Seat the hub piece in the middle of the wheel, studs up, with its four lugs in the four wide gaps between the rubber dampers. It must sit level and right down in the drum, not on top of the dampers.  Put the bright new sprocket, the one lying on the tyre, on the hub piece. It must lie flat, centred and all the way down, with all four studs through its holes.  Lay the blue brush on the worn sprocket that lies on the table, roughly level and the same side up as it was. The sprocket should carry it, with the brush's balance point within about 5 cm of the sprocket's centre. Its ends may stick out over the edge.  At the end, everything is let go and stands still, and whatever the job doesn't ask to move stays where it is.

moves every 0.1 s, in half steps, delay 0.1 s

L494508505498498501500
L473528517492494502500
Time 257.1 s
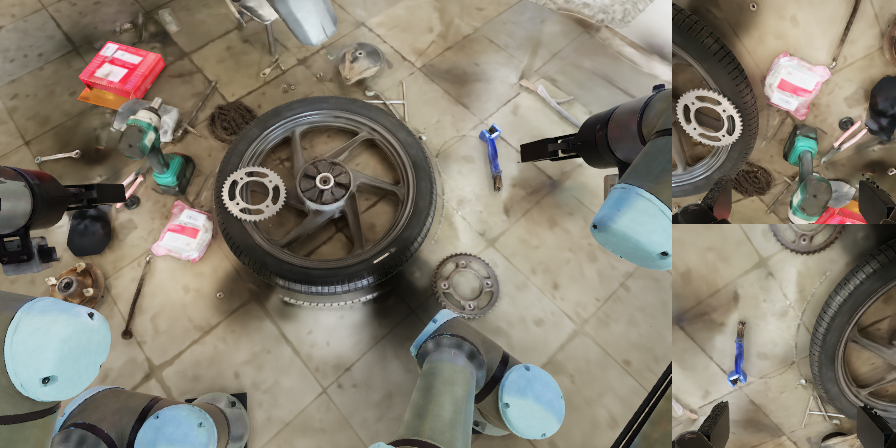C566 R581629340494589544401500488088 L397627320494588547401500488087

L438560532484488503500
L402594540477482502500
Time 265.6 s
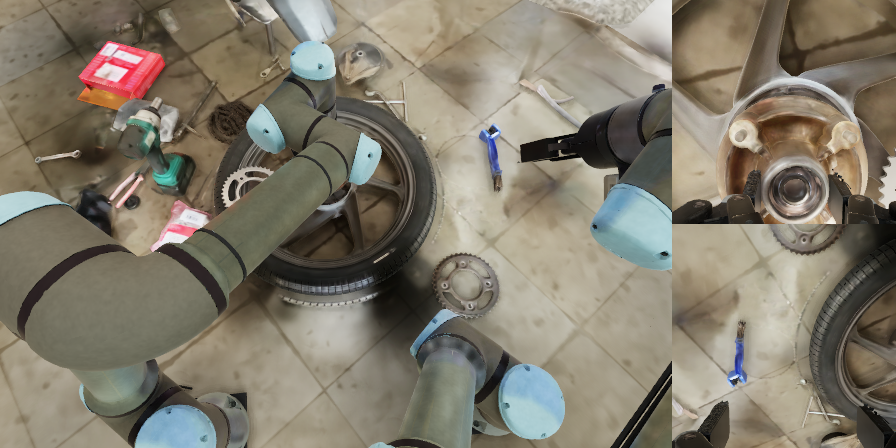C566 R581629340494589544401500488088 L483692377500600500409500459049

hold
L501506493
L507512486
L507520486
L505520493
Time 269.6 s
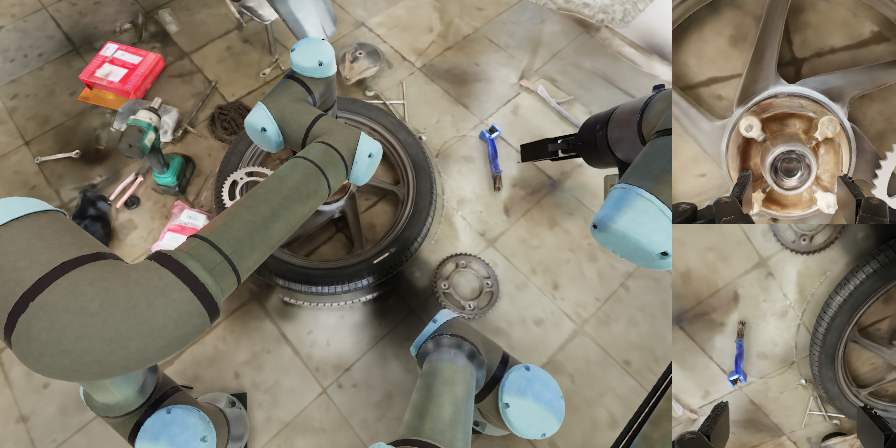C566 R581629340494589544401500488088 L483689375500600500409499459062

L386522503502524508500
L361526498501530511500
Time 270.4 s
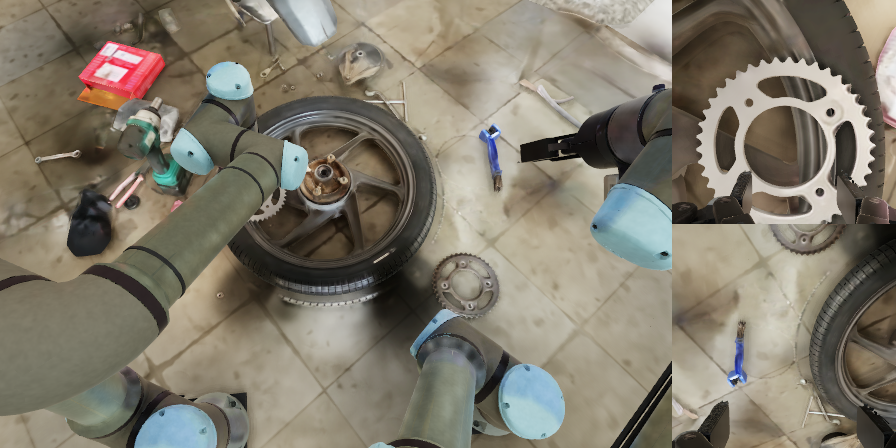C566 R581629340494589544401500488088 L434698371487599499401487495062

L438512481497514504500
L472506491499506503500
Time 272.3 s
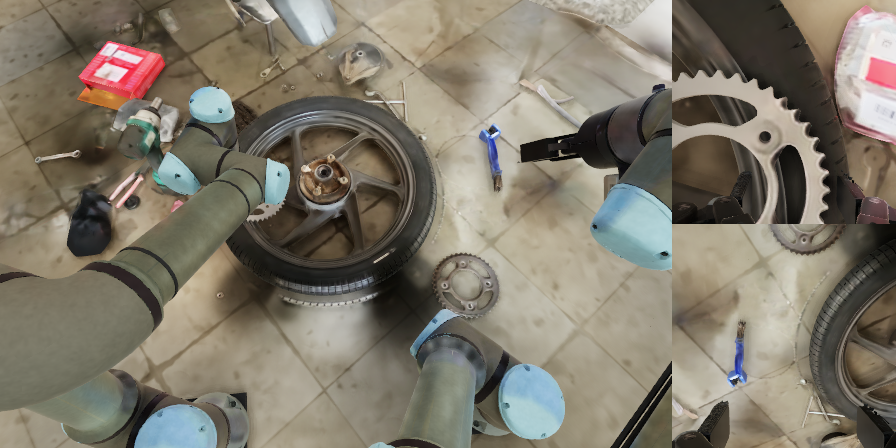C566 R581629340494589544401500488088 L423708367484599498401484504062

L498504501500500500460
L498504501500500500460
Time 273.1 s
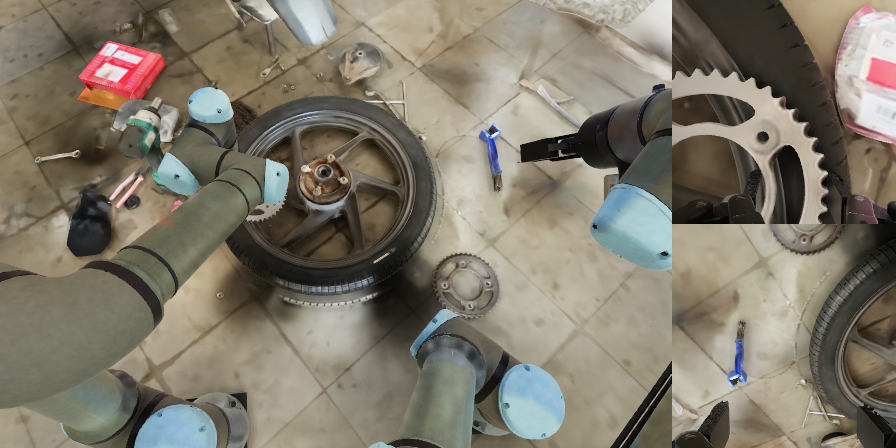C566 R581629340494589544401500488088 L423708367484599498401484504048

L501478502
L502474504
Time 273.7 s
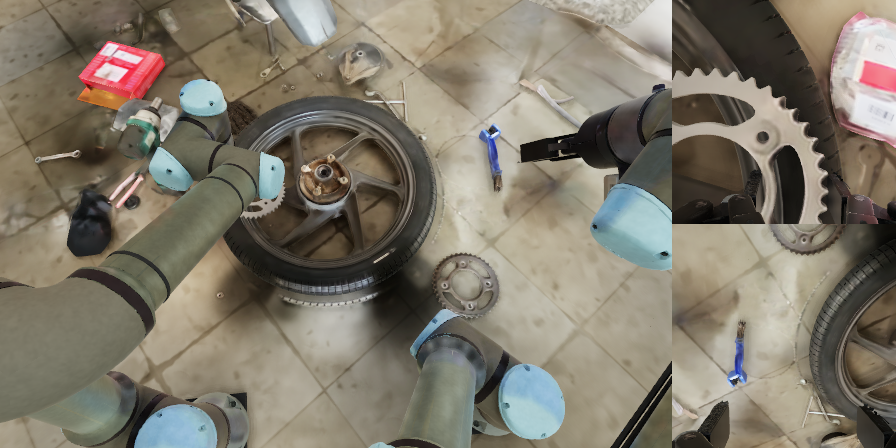C566 R581629340494589544401500488088 L423703367487599498401488504048

L501470502503500488490
L502470504503500488490
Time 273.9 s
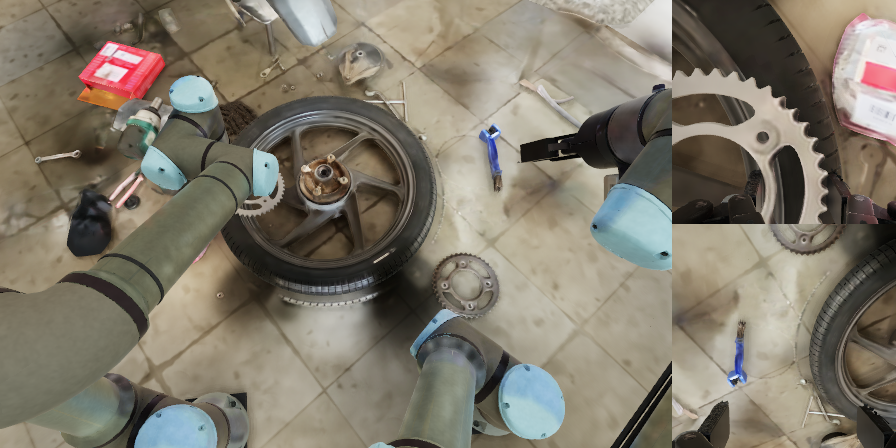C566 R581629340494589544401500488088 L423701367491600499400492504048

L502472504503500488490
L501472502503500488490
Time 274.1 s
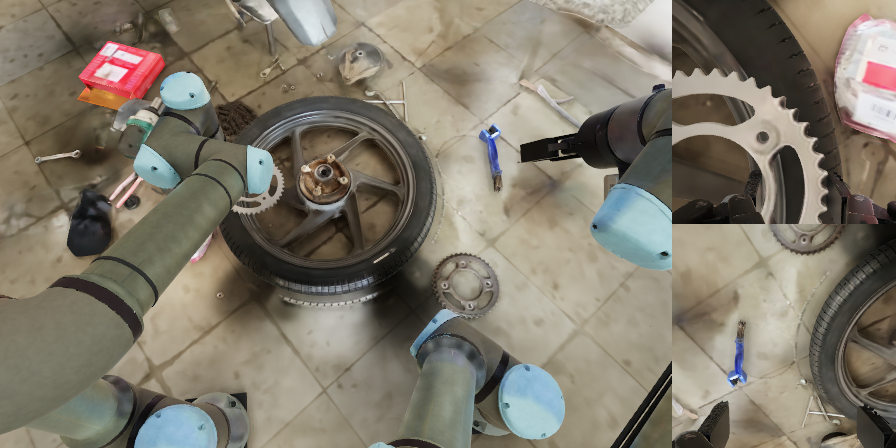C566 R581629340494589544401500488088 L423698367495600499400495504048

L501480502501500493490
L499488503
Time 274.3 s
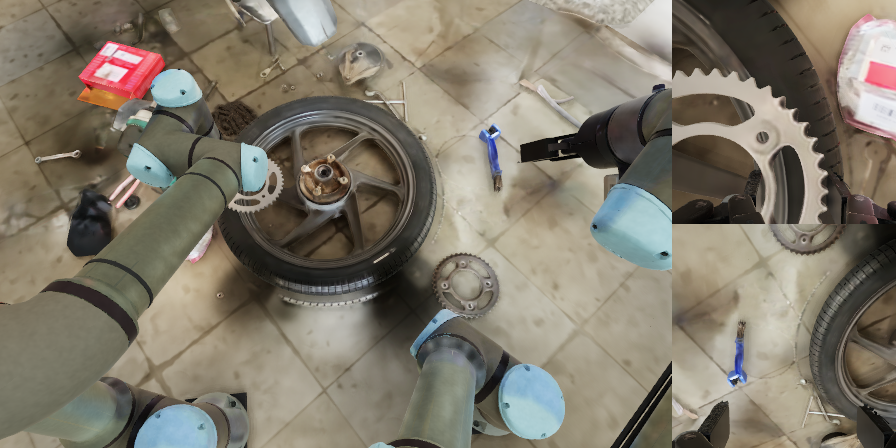C566 R581629340494589544401500488088 L423696367499600500400499504048

L501494502
hold
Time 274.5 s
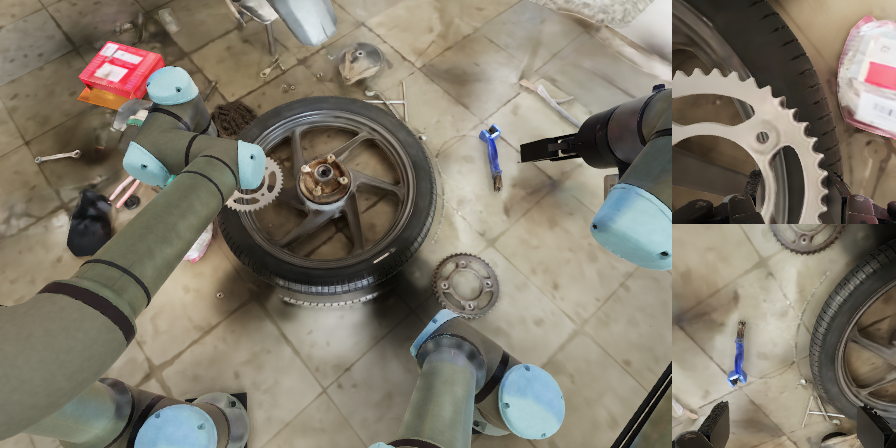C566 R581629340494589544401500488088 L423696367500600499400500504048

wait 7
L508500503500498500490
L528500507500492500490
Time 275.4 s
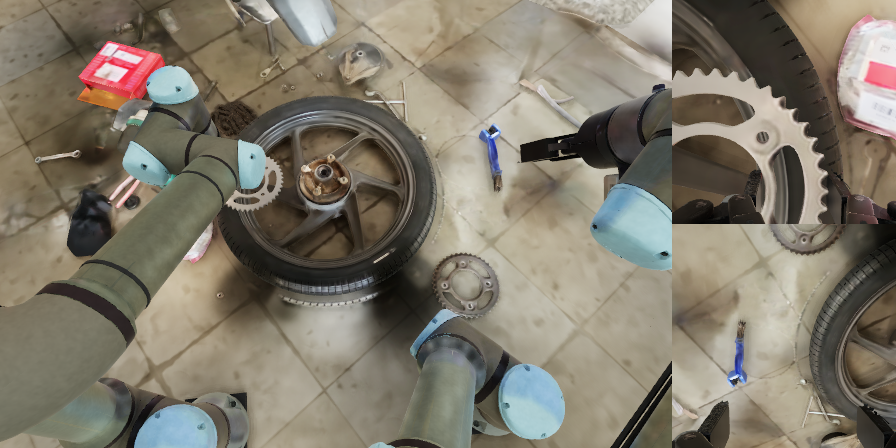C566 R581629340494589544401500488088 L423695367500600500400500504048

L555502509500484500490
L581504512500474500490
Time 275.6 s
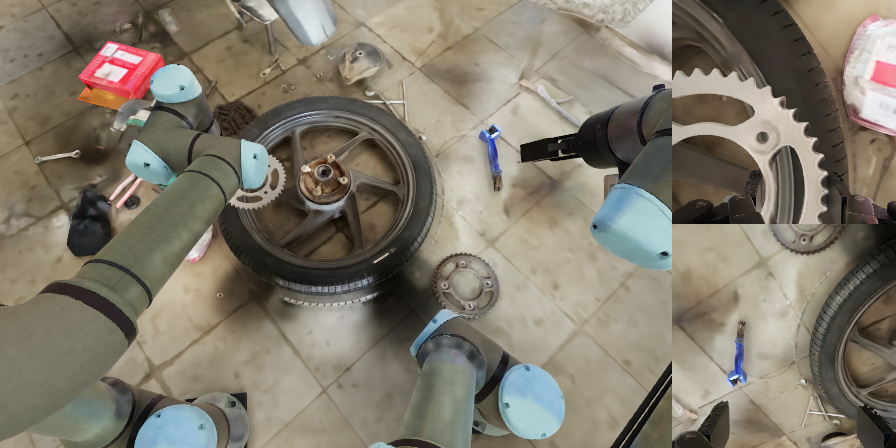C566 R581629340494589544401500488088 L426695368500600500400500501048

L603504511500468500490
L618504510502464499490
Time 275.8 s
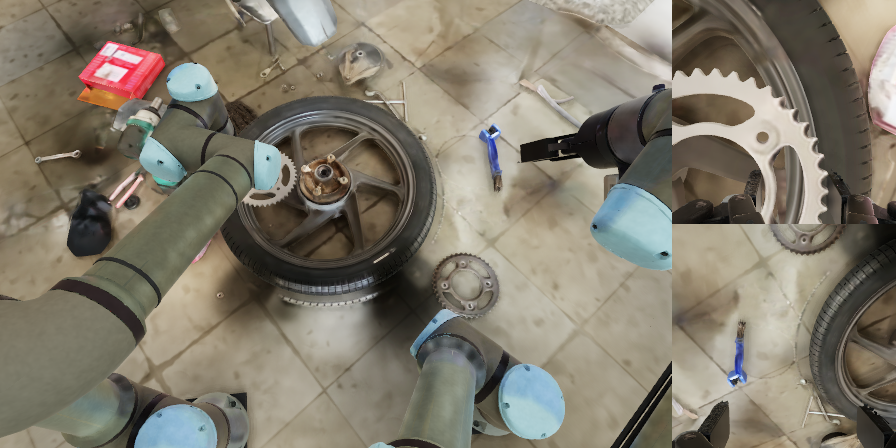C566 R581629340494589544401500488088 L434695369500600500400500492048

L626506504502464499490
L625506502500464500490
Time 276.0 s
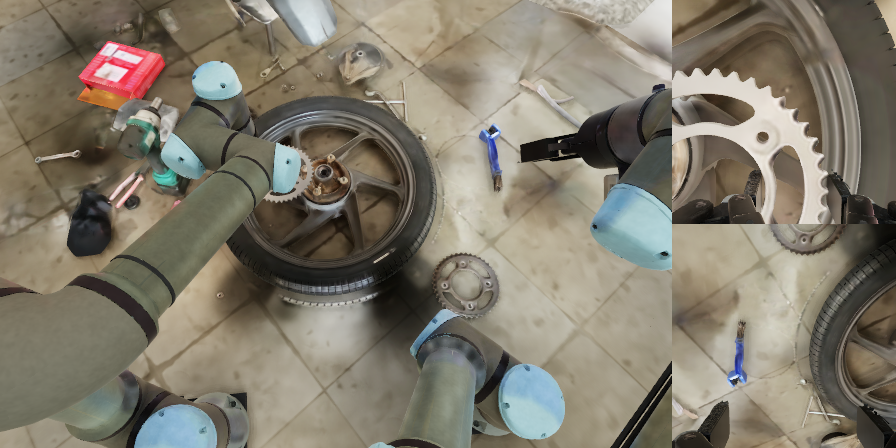C566 R581629340494589544401500488088 L445695370500600501402500481048

L618504497499468498490
L603504493499472498490
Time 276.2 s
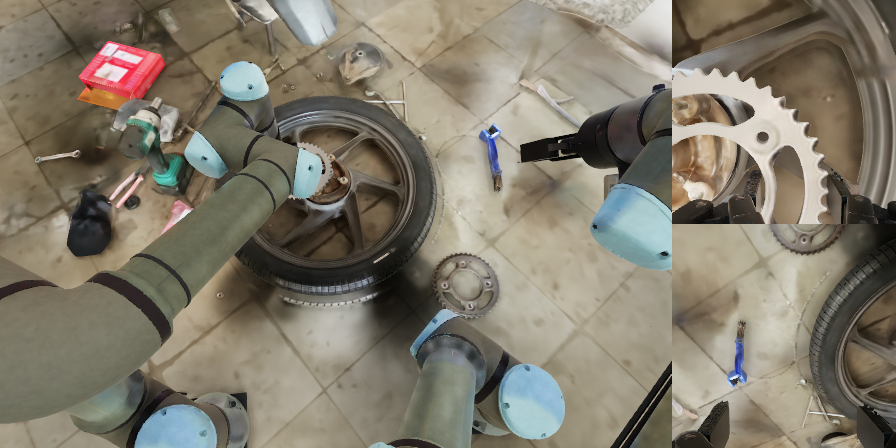C566 R581629340494589544401500488088 L457695370500600501405500470048

L582504490500478500490
L553504495500484500490
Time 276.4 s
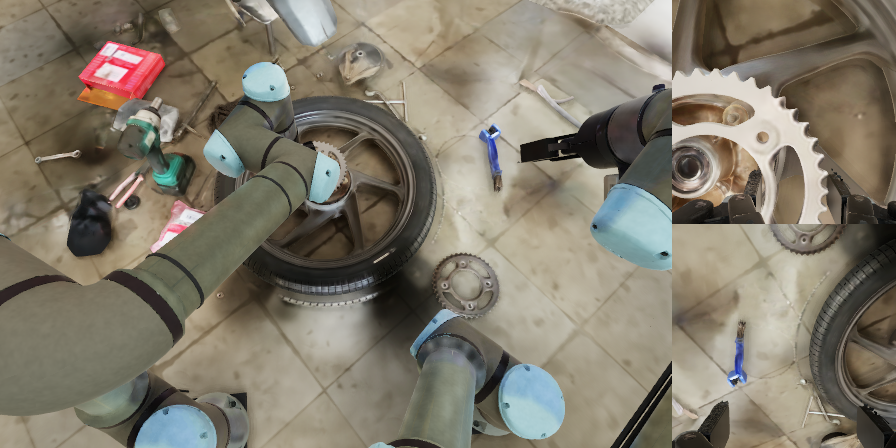C566 R581629340494589544401500488088 L466695369501600501408501462048

L521504497500494500490
L504504498
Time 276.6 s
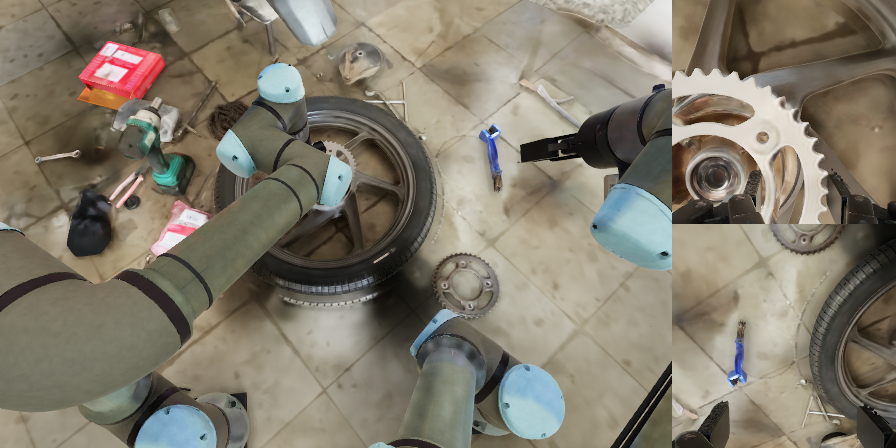C566 R581629340494589544401500488088 L470696369500600501409501458048

hold
hold
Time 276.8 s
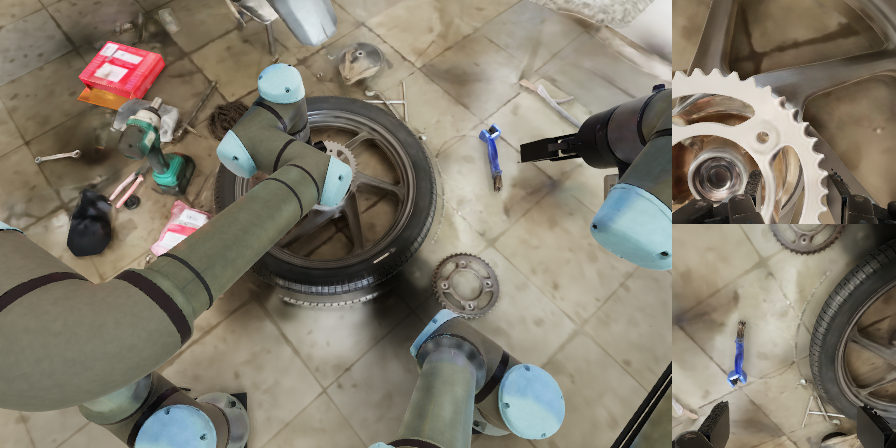C566 R581629340494589544401500488088 L470696369501600501410501457048

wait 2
L500506500492500502490
L498510501487500504490
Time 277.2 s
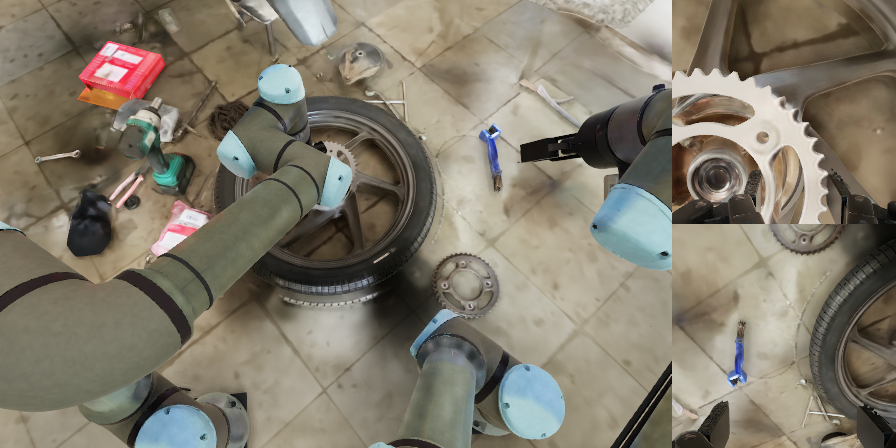C566 R581629340494589544401500488088 L470696369501600501409501458048

L498512501488500503490
L498512501
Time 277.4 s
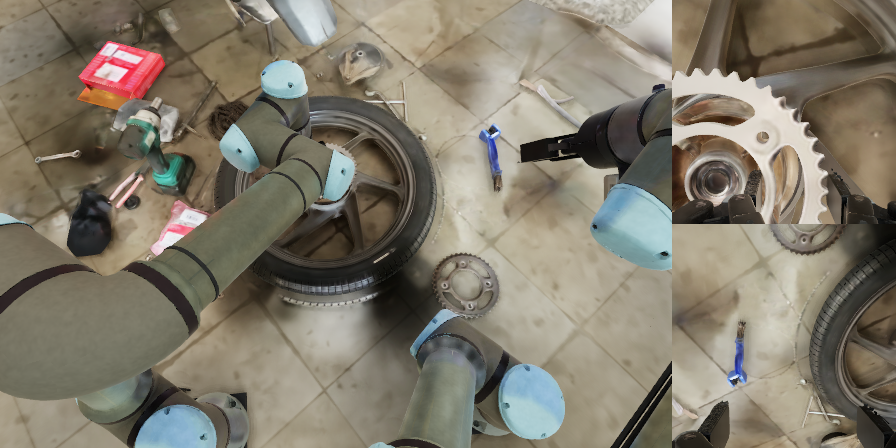C566 R581629340494589544401500488088 L470697369499600496409498458048

L498512501
L498514501
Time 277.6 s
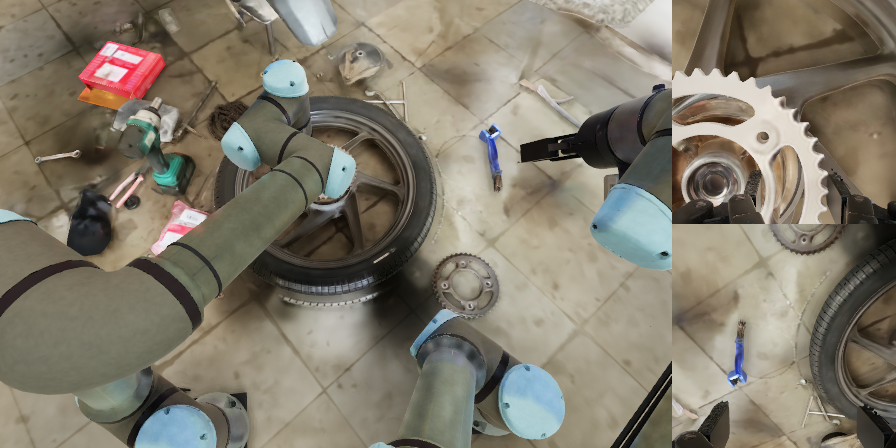C566 R581629340494589544401500488088 L471698369499600495409497458048

L497514499
L497512499
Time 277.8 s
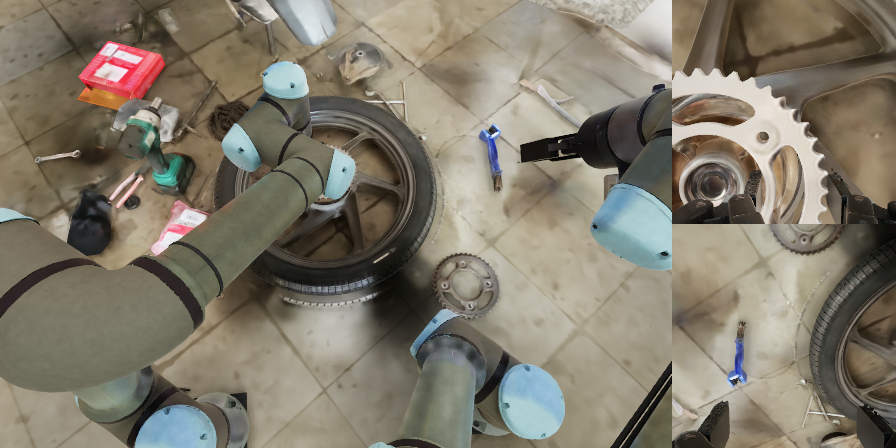C566 R581629340494589544401500488088 L470699369499600495409497458048

L497510499
L497510499
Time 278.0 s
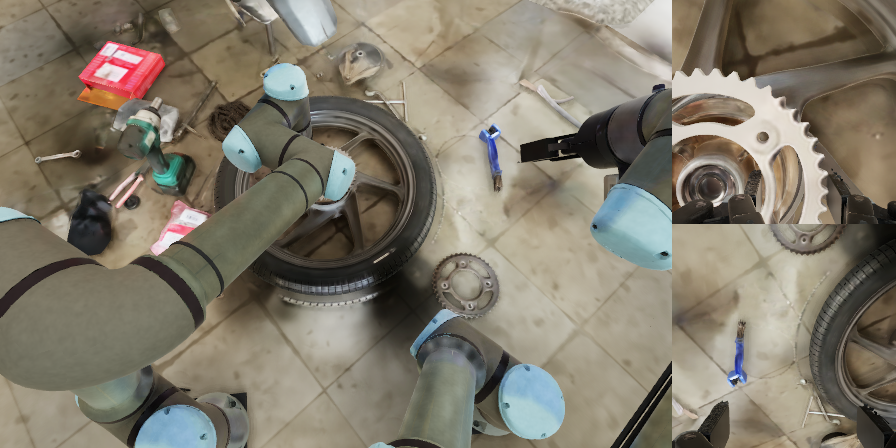C566 R581629340494589544401500488088 L470699369499600495409497458048

L496508500
L496506500
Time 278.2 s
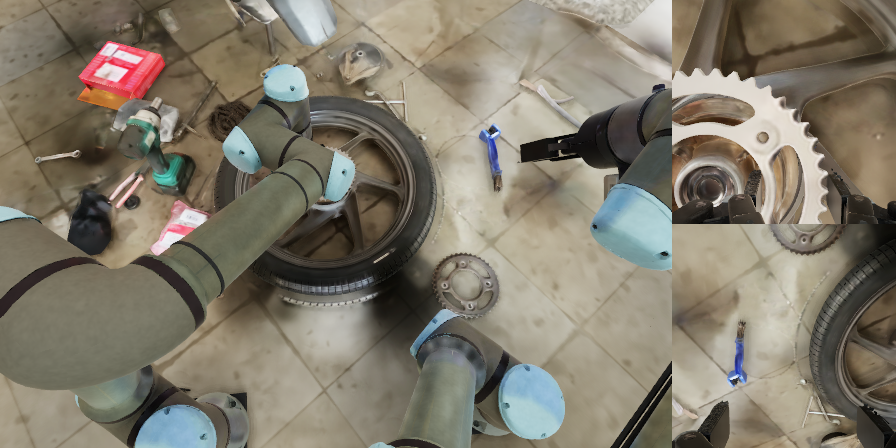C566 R581629340494589544401500488088 L470700369499600495409497458048

L496504500
L497504499
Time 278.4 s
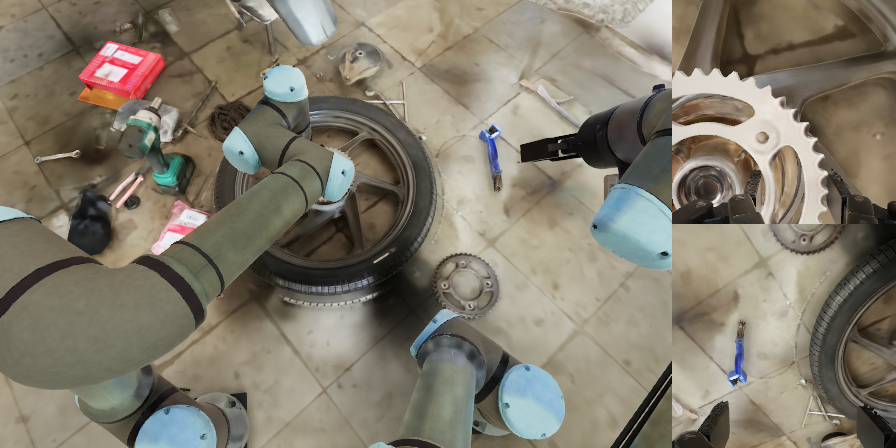C566 R581629340494589544401500488088 L470700369499600495409497458048

L497504499500500500514
hold
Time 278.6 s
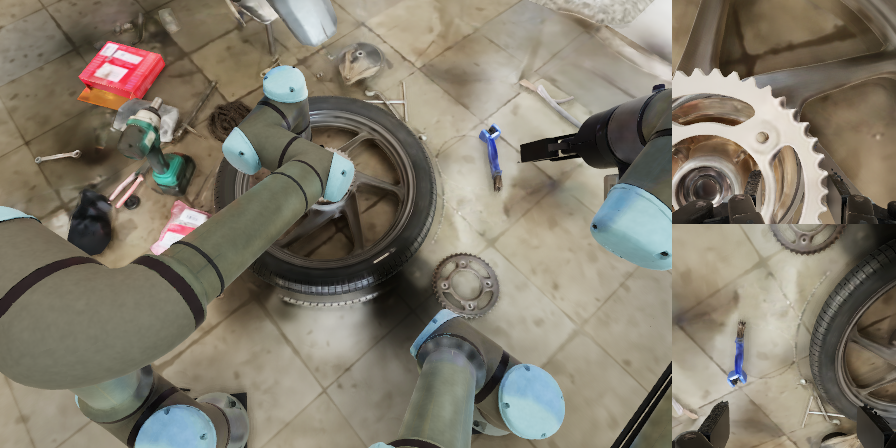C566 R581629340494589544401500488088 L470700369499600495409497458048

hold
hold
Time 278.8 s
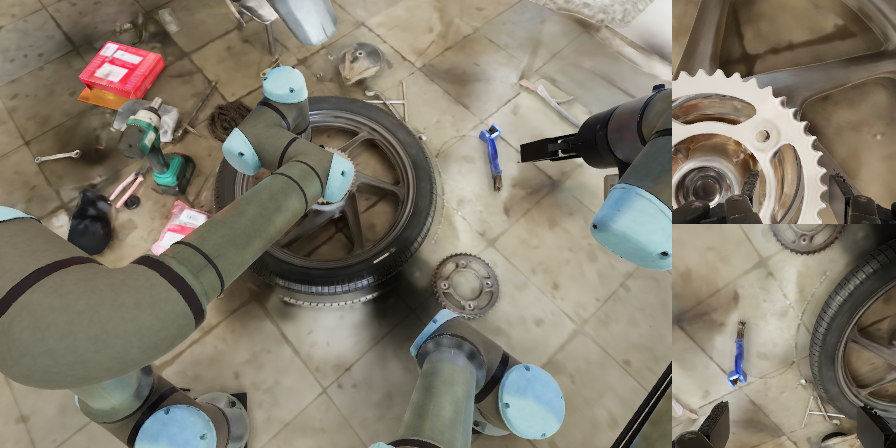C566 R581629340494589544401500488088 L470701368499600495409497458056

L500500500500500500490
L500500500500500500489
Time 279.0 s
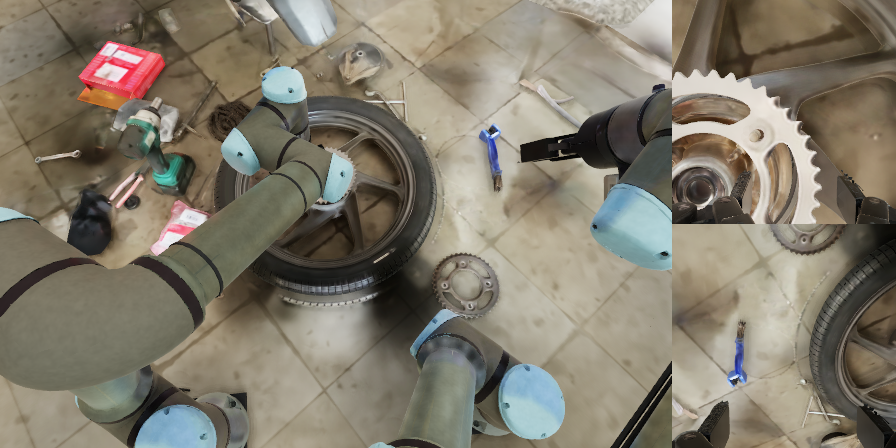C566 R581629340494589544401500488088 L469701368499600495409497458062

L500500500500500500490
hold
